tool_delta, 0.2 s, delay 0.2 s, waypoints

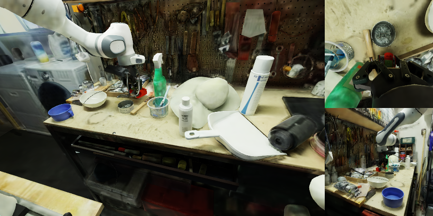R -185 373 729, -1 100 0, -77 -1 64, 56. Camera 434, -4 55 83, 100 7 0

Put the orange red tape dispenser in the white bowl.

R505498489502499501460
